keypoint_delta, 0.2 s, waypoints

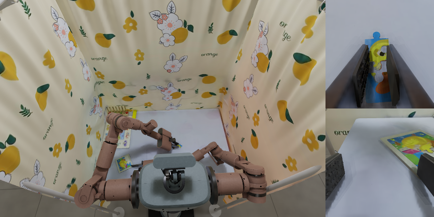R -247 1268 331, -95 32 2, 2 0 100, 82. L 74 1271 532, 68 73 -2, -3 1 -100, 18. Camera 1288, -2 82 57, 100 3 0

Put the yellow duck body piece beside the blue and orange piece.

R500500500500499500500500500 L499501500502498504502498495
